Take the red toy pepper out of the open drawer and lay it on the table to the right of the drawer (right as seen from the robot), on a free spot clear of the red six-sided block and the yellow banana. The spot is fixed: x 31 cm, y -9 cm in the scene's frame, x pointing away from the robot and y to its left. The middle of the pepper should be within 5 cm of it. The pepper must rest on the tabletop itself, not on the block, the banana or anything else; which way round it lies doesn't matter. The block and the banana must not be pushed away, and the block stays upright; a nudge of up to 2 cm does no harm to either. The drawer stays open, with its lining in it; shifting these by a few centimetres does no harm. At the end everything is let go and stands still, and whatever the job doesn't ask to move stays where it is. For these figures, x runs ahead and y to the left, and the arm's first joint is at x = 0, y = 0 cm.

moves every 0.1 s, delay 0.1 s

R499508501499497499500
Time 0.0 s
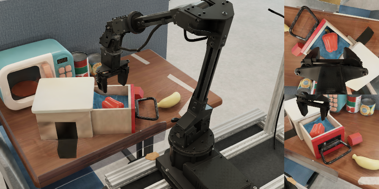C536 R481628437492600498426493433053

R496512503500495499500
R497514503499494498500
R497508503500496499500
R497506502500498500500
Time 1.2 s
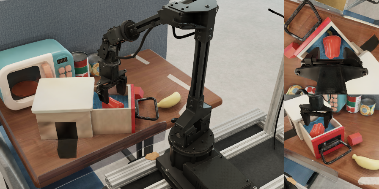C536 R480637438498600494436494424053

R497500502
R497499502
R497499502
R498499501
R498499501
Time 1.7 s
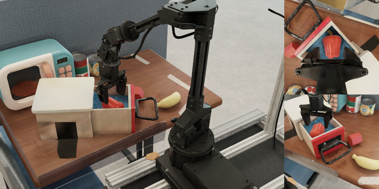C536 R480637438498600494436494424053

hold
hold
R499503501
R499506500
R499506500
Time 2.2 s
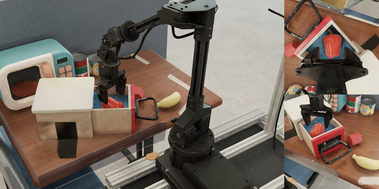C536 R480638438497600495435494424053

R498506499
R498507499
R499506499
R500506498
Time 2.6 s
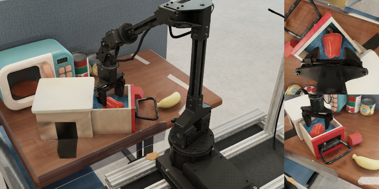C536 R479640439497600496436495424053

R500507498
R501507498
R500507498
R500508498
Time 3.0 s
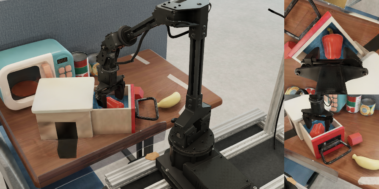C536 R479642439497600496436495424053

R500506498
R501506498
R500507498
R500507497
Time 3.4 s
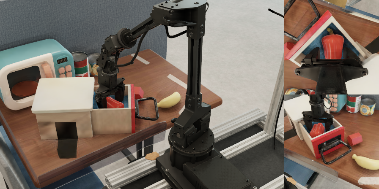C536 R479645439497600496436495424053

R500504498
hold
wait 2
R500501498
hold
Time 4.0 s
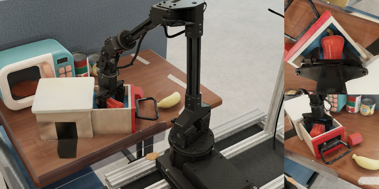C536 R479646439497600496436495424053

hold
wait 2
R500500500500500499460
R500500500500500499460
R500500500500500500460
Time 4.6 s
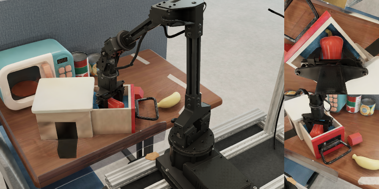C536 R479646438498600495436495423043

R500499501500500500460
R501499500500501500460
R501489501
R500478502
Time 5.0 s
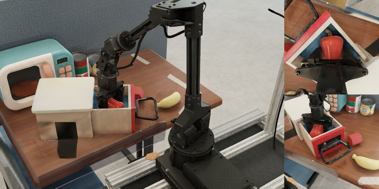C536 R479646438499600494436494423043

R501460504
R503448506
R513453519502504501490
R522464532503508500490
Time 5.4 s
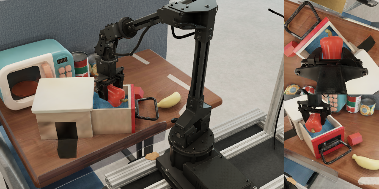C536 R480630439499600492436493424043

R528482537503509499490
R527494533503508500490
R526500530502507499490
R526501531501507499490
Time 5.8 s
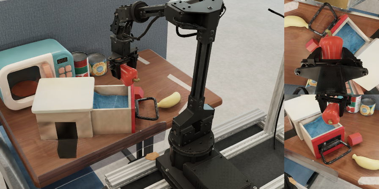C536 R490626451498600495428495431043

R527502532501507499490
R527503531501507498490
R527506530501507498490
R526510529501506499490
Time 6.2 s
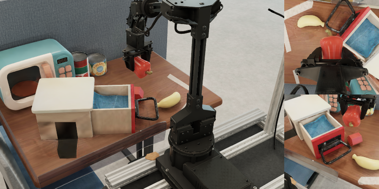C536 R498627462499600496423496436043

R526511528501507499490
R522519524502507498490
R518526520502506498490
R515527516501505499490
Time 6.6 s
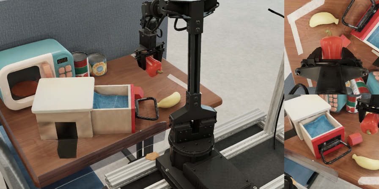C536 R506635472500600497417498444043

R512518510500504499490
R508515505
R504516503
R504516502500501499490
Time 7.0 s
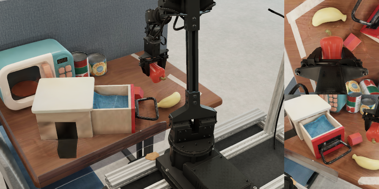C536 R508642476500600499415499447043

R504514501
R505512501
R505509501
R504508501
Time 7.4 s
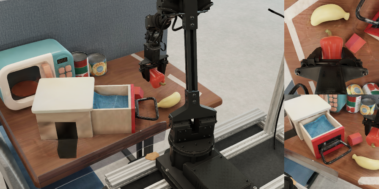C536 R508646476500600498415499447043

R504508501501501499490
R504508500
R504507500
R503504501
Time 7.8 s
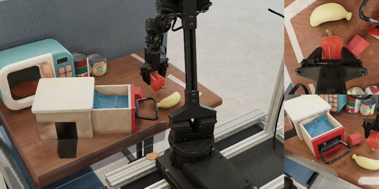C536 R509649476500600499415500447043

R504502501
R504501501
R503500501
R504500501
R504501500
R502500501
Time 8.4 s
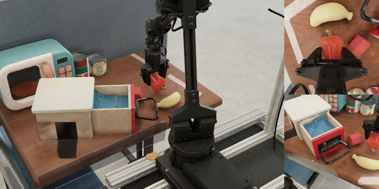C536 R509650476501600499415500448043

hold
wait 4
R500503500
R500506500
R500508499
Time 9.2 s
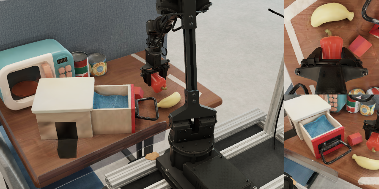C536 R509650476501600499415500448043

R500508499
R500508499
R500508499
R500507498
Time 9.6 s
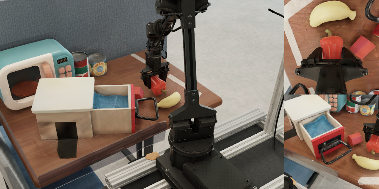C536 R509653476501600499415500448043

R500507498
R500507499
R500509499
R500500500
R500500500
R500502499
R500502499
R500502500500500500514
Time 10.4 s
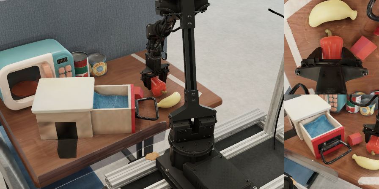C536 R509654476501600500415501448043

R500503499500500500511
R500502499500500500509
hold
hold
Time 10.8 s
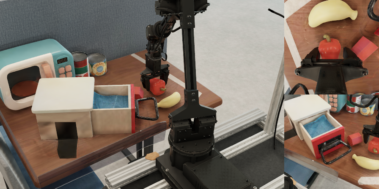C536 R509654476501600499415501448052

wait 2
R500492500
R500484500
R500471500
R500458501
R500450503
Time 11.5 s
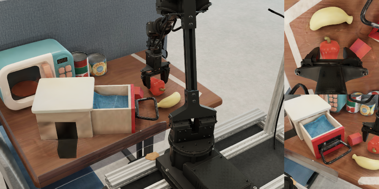C536 R510647474502600496415499447052

R500446504
R500466503
R500486502
R501497501
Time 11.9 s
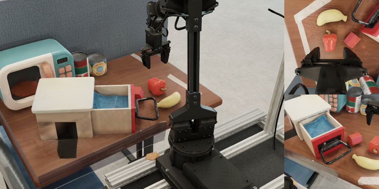C536 R510634475501600498415500447052

hold
R500498500
R500498500
hold
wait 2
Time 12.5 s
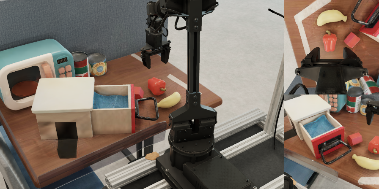C536 R510634475501600498415500447052

hold
hold
hold
hold
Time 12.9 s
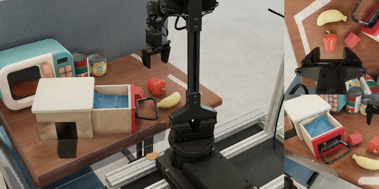C536 R510634475501600498415500447052

hold
hold
hold
hold
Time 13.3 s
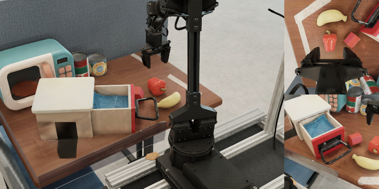C536 R510634475501600498415500447052

hold
hold
hold
hold
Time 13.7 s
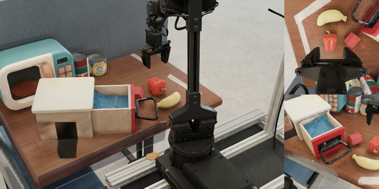C536 R510634475501600498415500447052

done
